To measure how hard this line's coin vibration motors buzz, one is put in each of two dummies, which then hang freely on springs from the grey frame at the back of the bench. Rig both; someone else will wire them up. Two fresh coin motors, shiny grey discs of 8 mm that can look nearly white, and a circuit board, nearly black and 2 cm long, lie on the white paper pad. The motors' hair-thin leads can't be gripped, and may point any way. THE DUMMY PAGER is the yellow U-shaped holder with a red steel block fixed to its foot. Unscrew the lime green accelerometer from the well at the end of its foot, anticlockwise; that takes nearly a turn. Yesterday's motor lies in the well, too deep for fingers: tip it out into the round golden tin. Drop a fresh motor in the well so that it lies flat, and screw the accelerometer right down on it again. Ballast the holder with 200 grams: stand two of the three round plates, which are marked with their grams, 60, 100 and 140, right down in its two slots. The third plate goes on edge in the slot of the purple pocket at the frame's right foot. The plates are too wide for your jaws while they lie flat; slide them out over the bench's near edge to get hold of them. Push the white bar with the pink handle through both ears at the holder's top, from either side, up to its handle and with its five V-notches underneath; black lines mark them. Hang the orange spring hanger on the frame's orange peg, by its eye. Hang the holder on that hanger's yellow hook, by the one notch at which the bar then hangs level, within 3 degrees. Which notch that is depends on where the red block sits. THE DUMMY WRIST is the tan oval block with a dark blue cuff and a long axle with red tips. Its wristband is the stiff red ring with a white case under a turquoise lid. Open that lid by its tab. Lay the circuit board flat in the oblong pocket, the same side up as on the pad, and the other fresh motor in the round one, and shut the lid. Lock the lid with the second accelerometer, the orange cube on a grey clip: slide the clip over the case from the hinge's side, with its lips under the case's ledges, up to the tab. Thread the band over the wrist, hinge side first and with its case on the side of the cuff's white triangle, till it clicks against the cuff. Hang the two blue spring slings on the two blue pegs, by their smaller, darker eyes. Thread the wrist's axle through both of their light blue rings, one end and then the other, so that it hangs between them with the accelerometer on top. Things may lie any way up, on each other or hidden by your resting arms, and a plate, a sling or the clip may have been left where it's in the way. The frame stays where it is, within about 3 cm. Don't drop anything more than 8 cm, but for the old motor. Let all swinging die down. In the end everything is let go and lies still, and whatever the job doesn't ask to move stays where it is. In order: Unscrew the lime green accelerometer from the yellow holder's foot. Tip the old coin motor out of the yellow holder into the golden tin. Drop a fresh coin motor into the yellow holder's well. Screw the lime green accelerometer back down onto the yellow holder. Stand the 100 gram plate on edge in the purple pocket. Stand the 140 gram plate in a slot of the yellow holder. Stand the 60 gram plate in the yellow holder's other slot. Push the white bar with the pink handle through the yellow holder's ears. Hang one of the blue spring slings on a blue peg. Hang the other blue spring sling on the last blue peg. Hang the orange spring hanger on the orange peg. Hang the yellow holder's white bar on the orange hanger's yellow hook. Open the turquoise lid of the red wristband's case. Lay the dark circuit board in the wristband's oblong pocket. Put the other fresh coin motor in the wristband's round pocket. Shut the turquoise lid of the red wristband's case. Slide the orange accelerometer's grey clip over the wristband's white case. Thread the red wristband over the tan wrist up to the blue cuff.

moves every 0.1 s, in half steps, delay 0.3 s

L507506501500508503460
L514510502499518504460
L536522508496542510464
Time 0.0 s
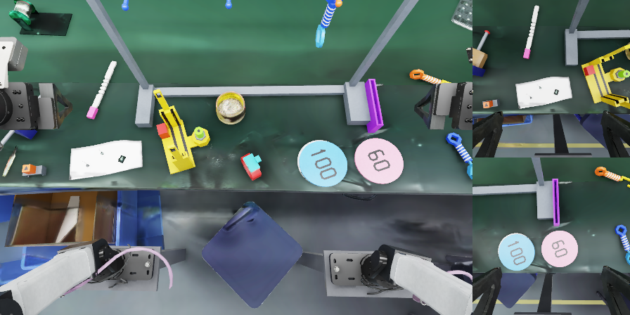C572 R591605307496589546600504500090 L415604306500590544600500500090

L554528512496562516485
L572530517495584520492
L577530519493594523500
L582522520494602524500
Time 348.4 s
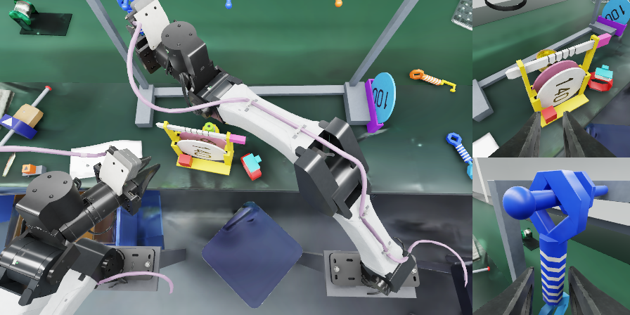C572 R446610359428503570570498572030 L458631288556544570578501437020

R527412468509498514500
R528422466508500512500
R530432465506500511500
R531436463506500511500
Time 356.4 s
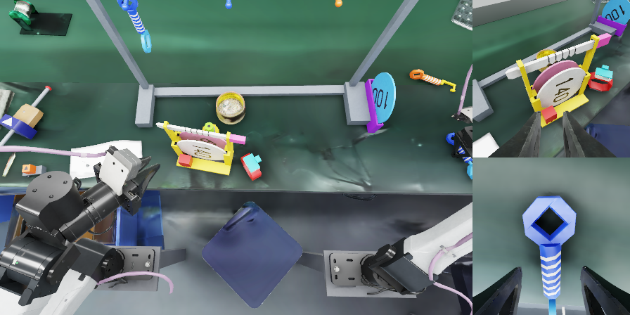C572 R653673308504599484598499521053 L458631288556544570578501437020

R500518497
R500514497
R499506499
hold
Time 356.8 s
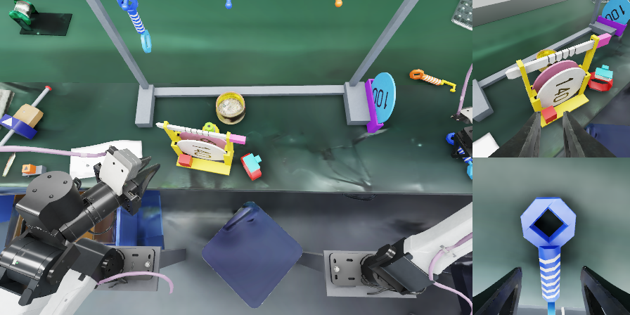C572 R653674308504599484598499522053 L458631288556544570578501437020

hold
R500500500499502501460
R500500500499502501460
R500500500499502501466
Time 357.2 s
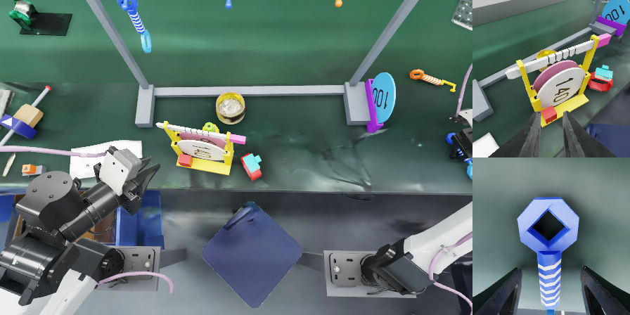C572 R653675308504599483597500522053 L458631288556544570578501437020

R500498500500502500484
R499498501500502500485
R500498500500502500485
hold
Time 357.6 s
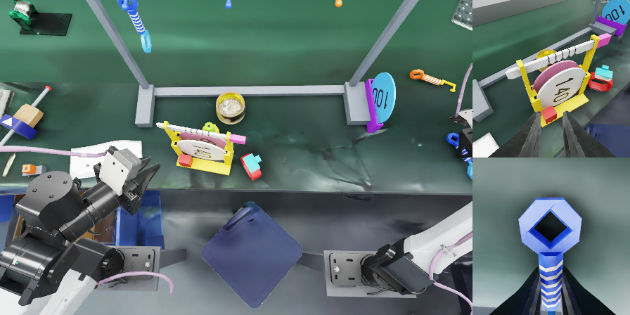C572 R653676308503598483597501522016 L458631288556544570578501437020

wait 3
R501486501
R503474503503500497490
R503452506
R503434503504500496490
